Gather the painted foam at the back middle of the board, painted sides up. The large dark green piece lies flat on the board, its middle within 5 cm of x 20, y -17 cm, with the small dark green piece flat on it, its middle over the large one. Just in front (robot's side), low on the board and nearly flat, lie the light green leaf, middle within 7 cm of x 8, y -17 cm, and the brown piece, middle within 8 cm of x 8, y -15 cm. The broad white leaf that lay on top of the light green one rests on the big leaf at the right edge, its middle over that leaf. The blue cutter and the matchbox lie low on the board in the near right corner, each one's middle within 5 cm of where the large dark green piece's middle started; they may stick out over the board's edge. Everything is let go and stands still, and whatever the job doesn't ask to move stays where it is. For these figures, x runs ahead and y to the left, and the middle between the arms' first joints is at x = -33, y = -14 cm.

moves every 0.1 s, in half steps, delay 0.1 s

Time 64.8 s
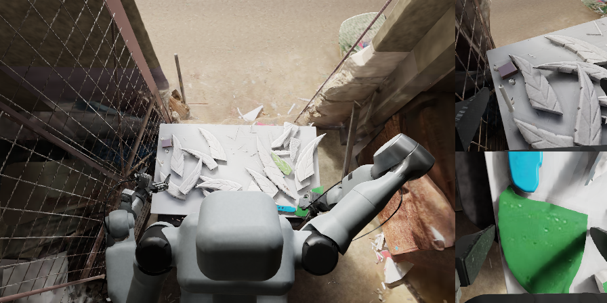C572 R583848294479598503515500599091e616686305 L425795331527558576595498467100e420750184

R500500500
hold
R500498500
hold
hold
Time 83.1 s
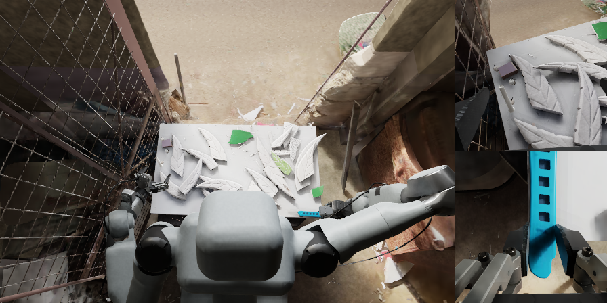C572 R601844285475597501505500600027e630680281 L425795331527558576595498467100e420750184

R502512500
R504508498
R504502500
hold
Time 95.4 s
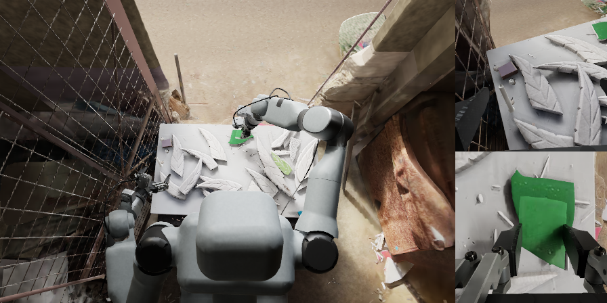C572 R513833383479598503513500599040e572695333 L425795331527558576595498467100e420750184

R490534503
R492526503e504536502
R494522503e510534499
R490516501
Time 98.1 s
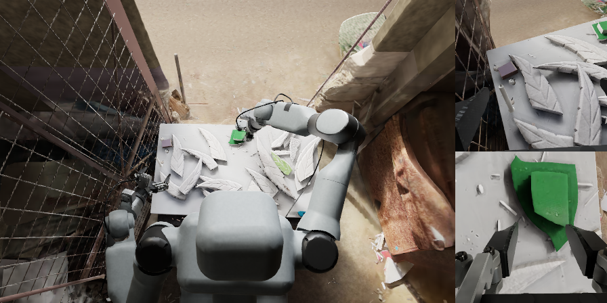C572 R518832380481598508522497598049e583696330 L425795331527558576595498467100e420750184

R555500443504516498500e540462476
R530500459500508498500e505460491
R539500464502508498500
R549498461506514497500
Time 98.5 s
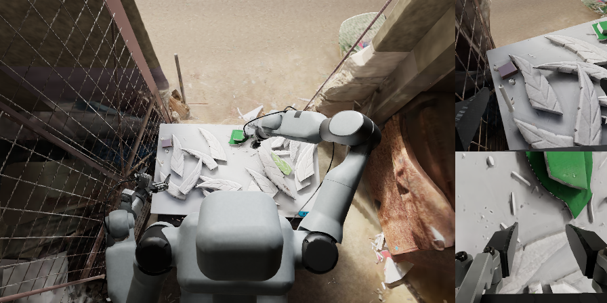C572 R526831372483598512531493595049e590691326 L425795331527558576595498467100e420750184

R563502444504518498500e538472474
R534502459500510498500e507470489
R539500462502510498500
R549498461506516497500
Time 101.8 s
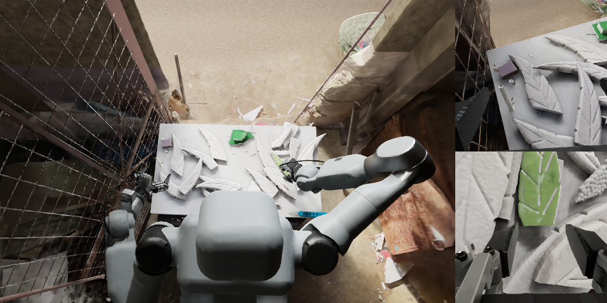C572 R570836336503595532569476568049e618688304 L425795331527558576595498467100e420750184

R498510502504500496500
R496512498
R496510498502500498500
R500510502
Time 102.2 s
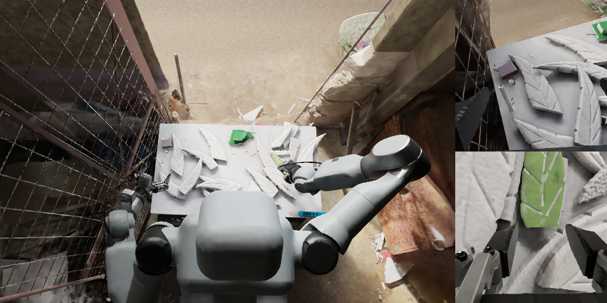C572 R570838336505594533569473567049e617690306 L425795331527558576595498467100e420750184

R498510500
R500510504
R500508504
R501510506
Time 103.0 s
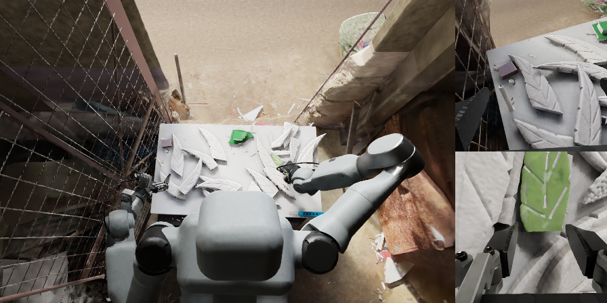C572 R570842336505594533569472567049e616693308 L425795331527558576595498467100e420750184

R500508504
R498508504
R498510504
R499508506
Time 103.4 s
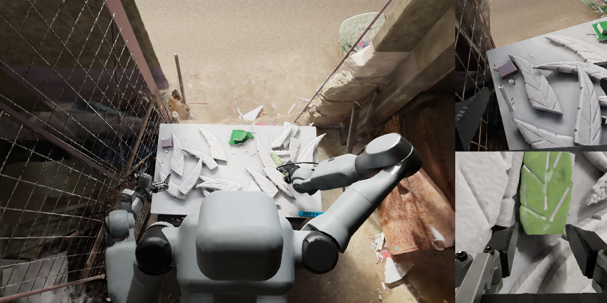C572 R570844337505594533569472567049e615695309 L425795331527558576595498467100e420750184

R500504504
hold
hold
hold
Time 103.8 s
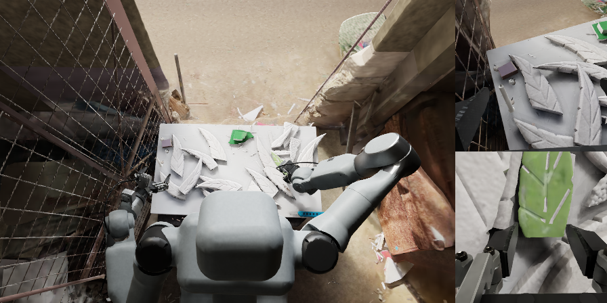C572 R570844338505594533569472567049e615695309 L425795331527558576595498467100e420750184

R498500500502500500494
R498500500502500500494
R498500498500500500488
R498498500500500500488
R498498500500500500488
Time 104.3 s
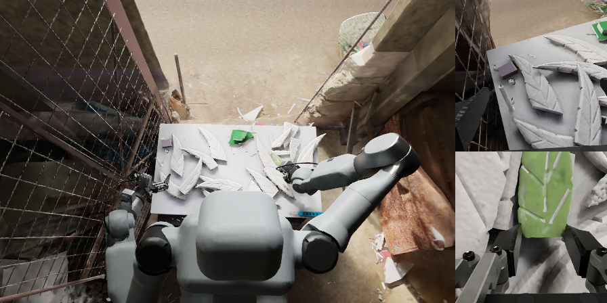C572 R570844338506594534569472567041e615696310 L425795331527558576595498467100e420750184

R498498500500500500488
R498500500500500500494
R500500500500500500494
R500500500500500500494
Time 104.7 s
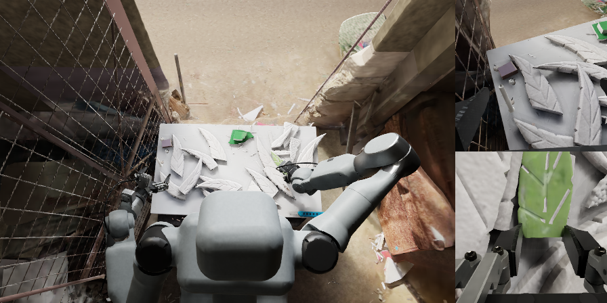C572 R570844338505594534569472567040e615695309 L425795331527558576595498467100e420750184

R500500498500500500504
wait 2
R500470500
R500440500
R485428507498492502500
R467432513494484503500
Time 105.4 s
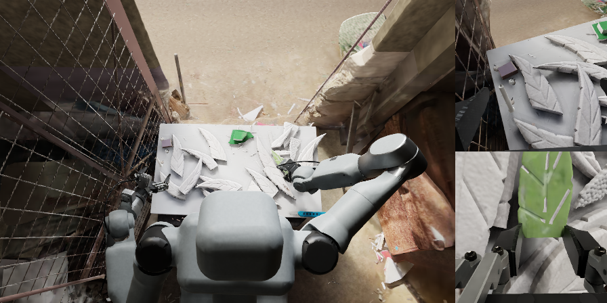C572 R569837338505594534568472568040e616690307 L425795331527558576595498467100e420750184

R456454524492474503500
R450476527490468505500
R449488533490466505500
R445492537492466503500
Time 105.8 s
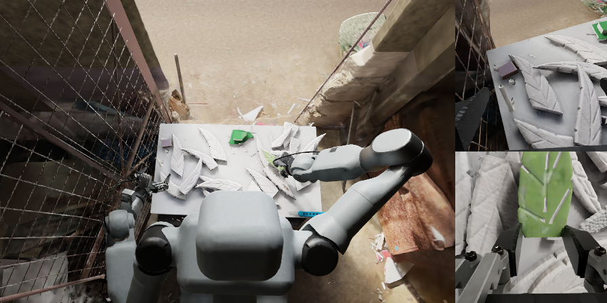C572 R559830340495596527554480582040e612681308 L425795331527558576595498467100e420750184

R441496540492464503500
R441498538490464503500
R443500539490466503500
R441500540490466505500
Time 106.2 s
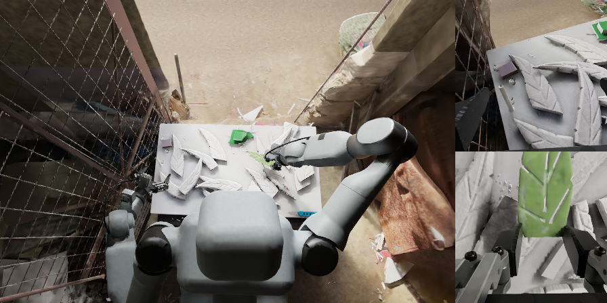C572 R547829346487598516531488594040e601678315 L425795331527558576595498467100e420750184

R441502538490466505500
R443504537490466505500
R449514535490466505500
R457524532492470503500e441528536
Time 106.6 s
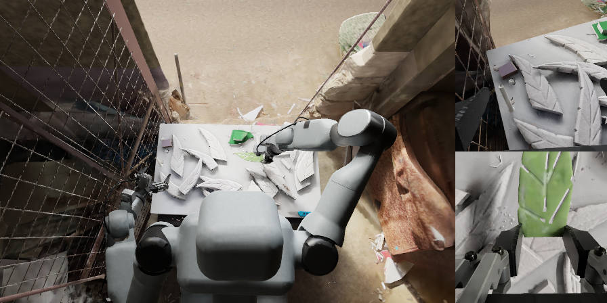C572 R534830352480598504506498600040e590679323 L425795331527558576595498467100e420750184

R478518522496484500500
R491524513
R499534506
R496536500
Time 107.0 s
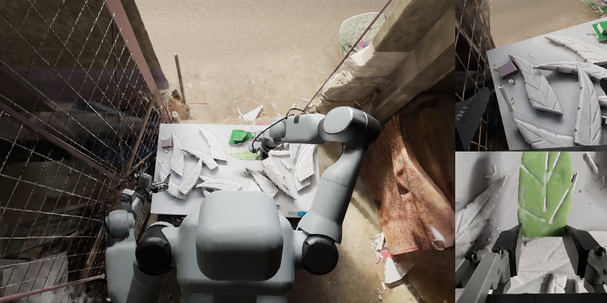C572 R530835355479598499496500600040e583683327 L425795331527558576595498467100e420750184

R496528502
R496522504e510526503
R498518504e514524501
R498514502
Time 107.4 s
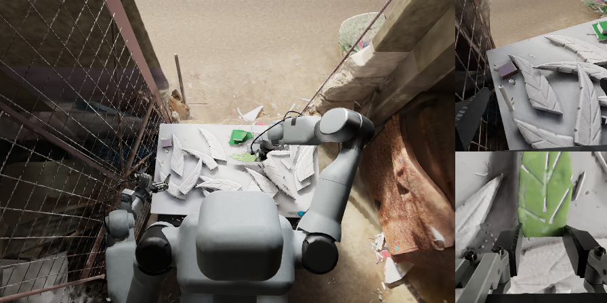C572 R529840355479598499496500600040e583688329 L425795331527558576595498467100e420750184

R500512502
R500512502
R500512502
R498510502
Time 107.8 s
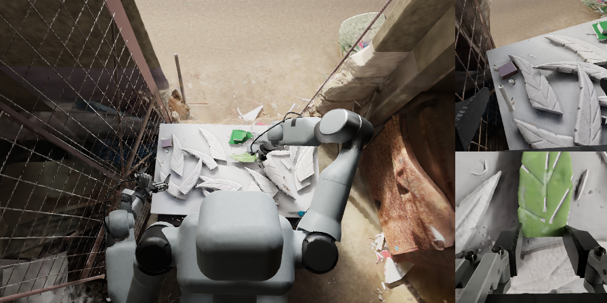C572 R529843355479598499496501600040e584691329 L425795331527558576595498467100e420750184

R498506502
Re510508497
Re510506497
hold
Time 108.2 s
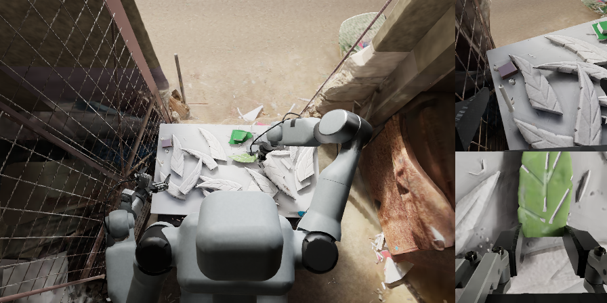C572 R529844355479598499496500600040e584692329 L425795331527558576595498467100e420750184

hold
hold
R502500502500500500514
R502500502500500500514
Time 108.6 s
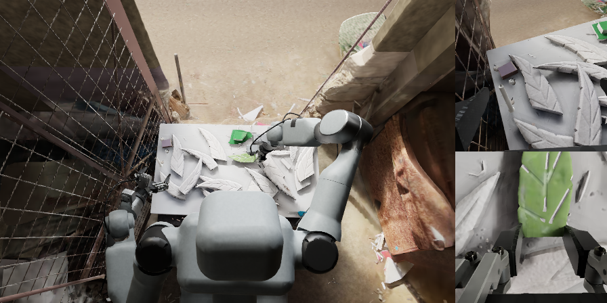C572 R529844355479598499496500600041e584693329 L425795331527558576595498467100e420750184

R502500502500500500511
hold
hold
hold
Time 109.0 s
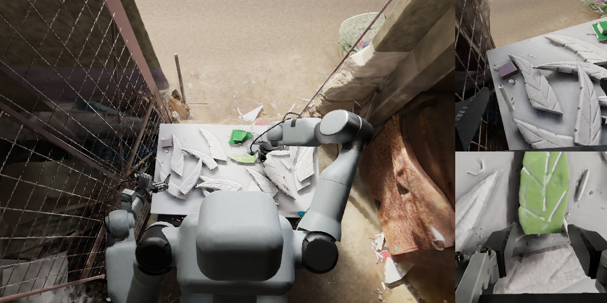C572 R529844356479598499496500600053e585692329 L425795331527558576595498467100e420750184

hold
R500470498
R500438496
R494438474500494500500
R487456447500486502500
R488472439500484502500
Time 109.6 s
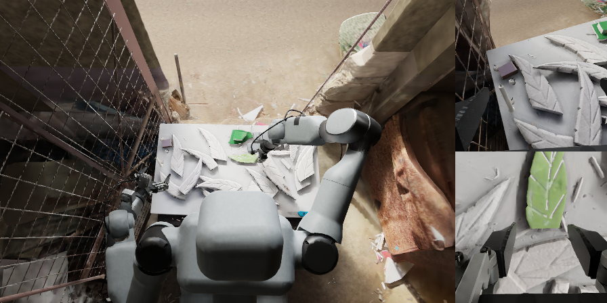C572 R528834353479598498493500600053e586685327 L425795331527558576595498467100e420750184

R492486434500484500500
R491494428498482500500
R490500419498480500500
R493500448500488500500
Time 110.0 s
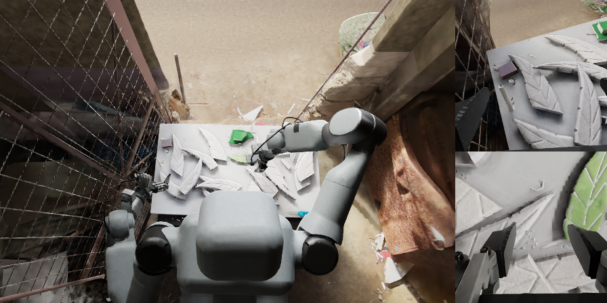C572 R526832340478598496481500598053e587681325 L425795331527558576595498467100e420750184

R493500444498488500500
R492500438500482500500
R491500421498478500500
R493500444498486500500
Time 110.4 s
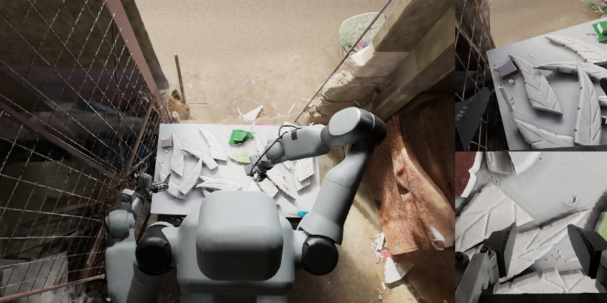C572 R524832328478597493470500595053e586680325 L425795331527558576595498467100e420750184

R493502446498488500500
R492504436500484502500
R491506425498482500500
R497504444498488498500
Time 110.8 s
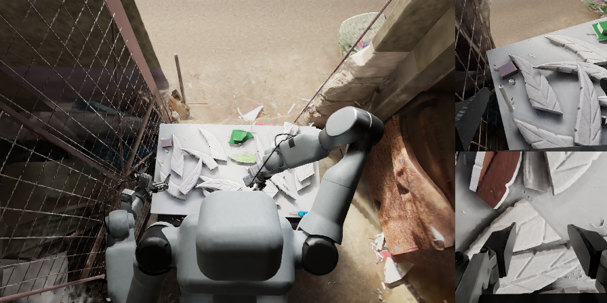C572 R522832317478597491460499592053e585680326 L425795331527558576595498467100e420750184

R496504456498490500500e504514504
R496506460500492500500e508516501
R494504458498492500500
R493502467498492500500
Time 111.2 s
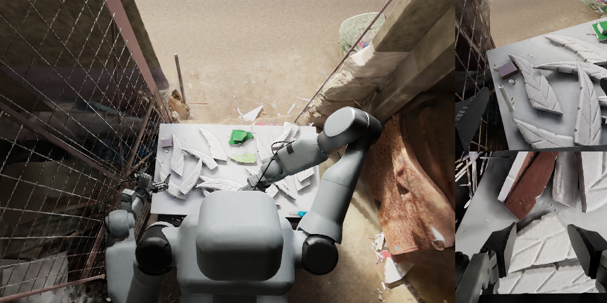C572 R521833308479597489454500589053e584682327 L425795331527558576595498467100e420750184

R496502476
R496502480500496500500e508512501
R496502482500494500500e510514499
R497502484
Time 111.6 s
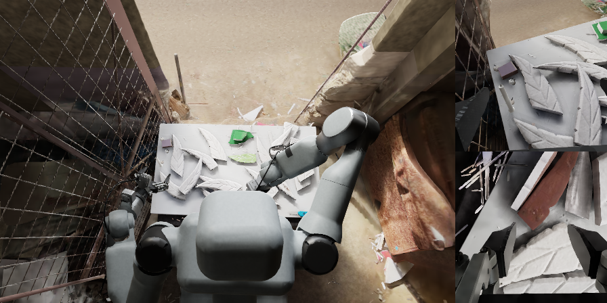C572 R520834304480597488450500587053e584684327 L425795331527558576595498467100e420750184

R497502486
R497502486500498502500
R497500486500496502500
R499500490
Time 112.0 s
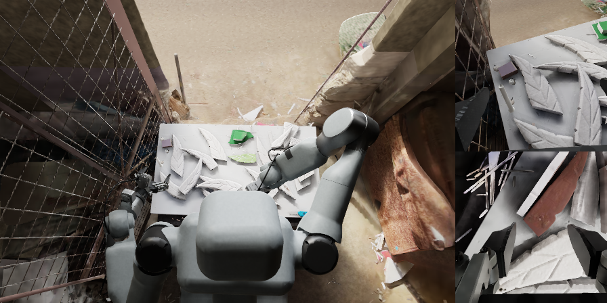C572 R520834302479597487449500586053e585685327 L425795331527558576595498467100e420750184

R501500494
R502500496
R502502498
R502502498
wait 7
R502504500
R500510502
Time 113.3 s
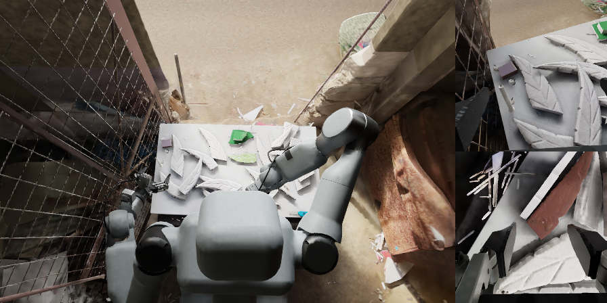C572 R519834301479597487448500585053e584686328 L425795331527558576595498467100e420750184

R500512502
R498512504
R498512502
R498512504e510520501
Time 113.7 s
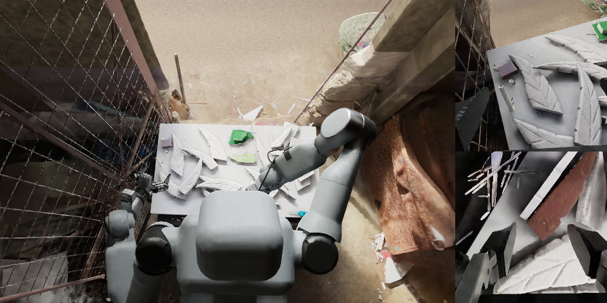C572 R519836301479597487448500585053e584688328 L425795331527558576595498467100e420750184

R500512504e512520499
R496510504
R496510504
R496512504
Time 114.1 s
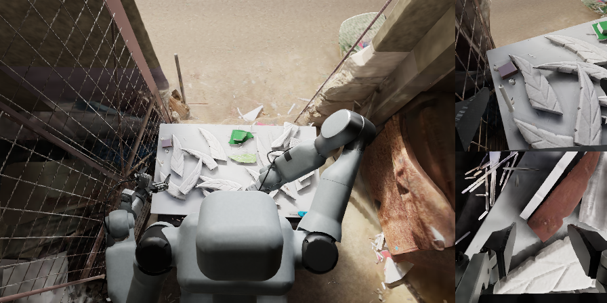C572 R520839300479597487448501585053e585691328 L425795331527558576595498467100e420750184

R496512504
R496510504
R496510504
R496512502e510520499
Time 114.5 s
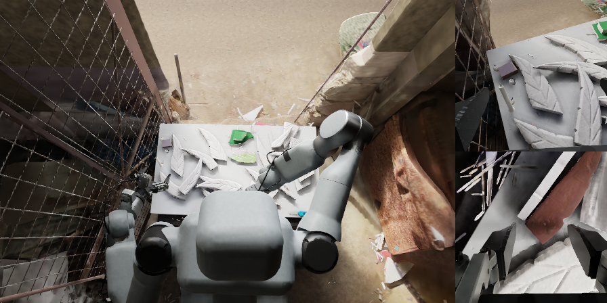C572 R520841301479597487448500585053e585693329 L425795331527558576595498467100e420750184

R496508502e512518497
R496508502
R496510504
R498508504
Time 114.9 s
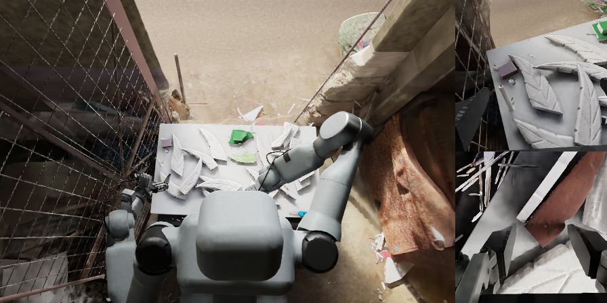C572 R519843301479597487448500585053e585696329 L425795331527558576595498467100e420750184

R498508504
R498510504
R498508502
hold
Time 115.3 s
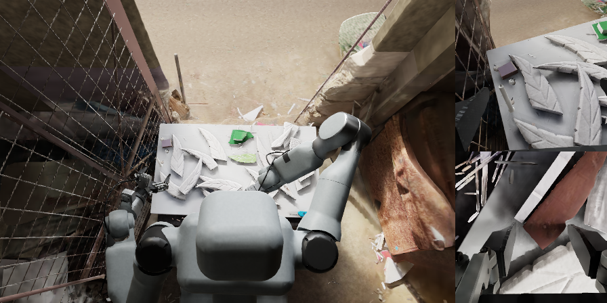C572 R519845301479597487448500585053e585697329 L425795331527558576595498467100e420750184

hold
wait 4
R500500500500500500495
R500500500500500500495
R500500500500500500490
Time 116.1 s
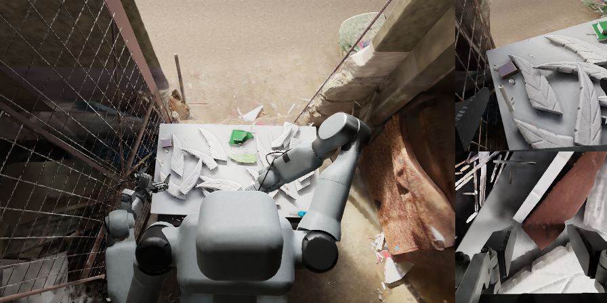C572 R519845301479597487448500585051e585698329 L425795331527558576595498467100e420750184

R500500500500500500490
R500500500500500500490
R500500500500500500490
R500500500500500500490
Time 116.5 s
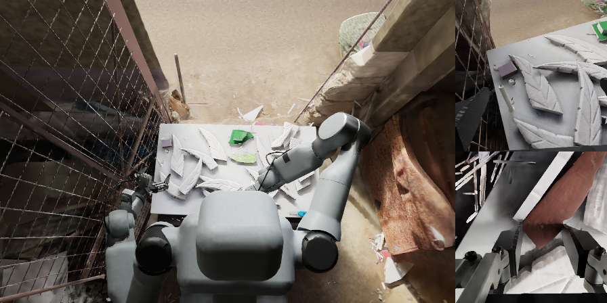C572 R519845301479597487448500585039e585698329 L425795331527558576595498467100e420750184

R500500500500500500490
R500500500500500500495
R500500500500500500495
R500500500500500500495
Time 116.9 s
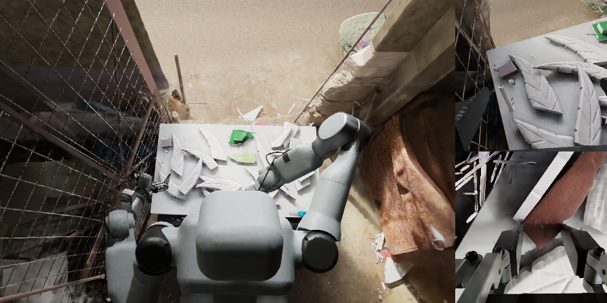C572 R519845301479597487448500585039e585697329 L425795331527558576595498467100e420750184

R500500500500500500505
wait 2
R500468502
R500436502
R491422535500496500500
R482424564500492500500
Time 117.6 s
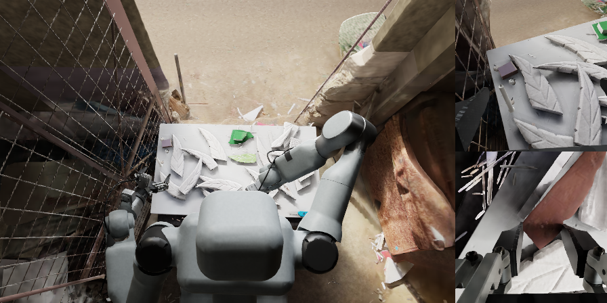C572 R520838301480597486447501585039e586691328 L425795331527558576595498467100e420750184

R476454587504492502500
R478482586504492502500
R481494580502492500500
R485496560
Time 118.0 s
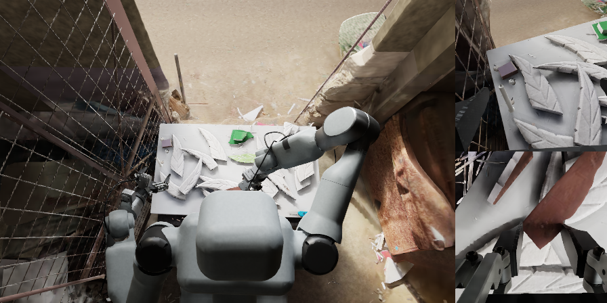C572 R516830315480597484442501582039e584683327 L425795331527558576595498467100e420750184

R485498560504496500500
R484500564500494500500e493514507
R477500580502492502500e491520509
R483500556
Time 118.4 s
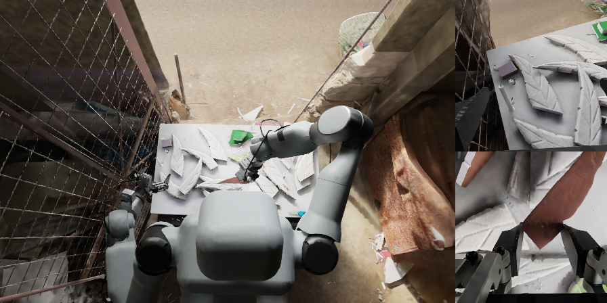C572 R513830327481597484438501579039e580684329 L425795331527558576595498467100e420750184

R487508553502496500500
R485518558500492500500
R482522570502492500500e485544513
R489514549e503540508
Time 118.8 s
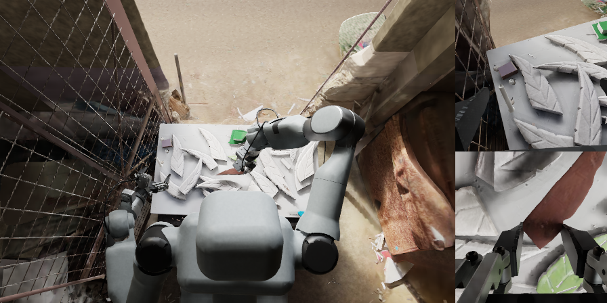C572 R511832338482597484434501575039e577688331 L425795331527558576595498467100e420750184

R488522523
R495532509
R496534502
R498528504e510538501
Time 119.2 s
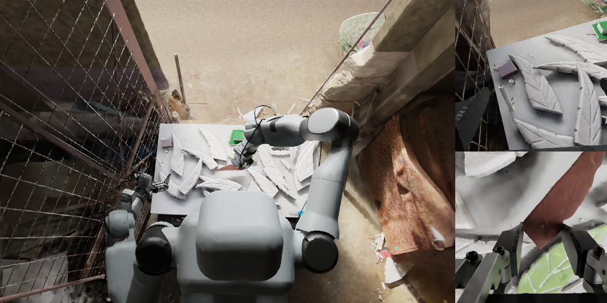C572 R509837343482597484434500575039e576695332 L425795331527558576595498467100e420750184

R500522504e516536499
R496516502
R496512502
R498512504
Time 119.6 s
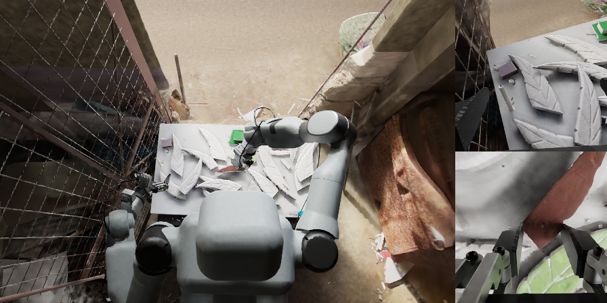C572 R510842343482597484434501575039e577701332 L425795331527558576595498467100e420750184

R496512504e510522497
R498510502e514526497
R496510502
R498504502
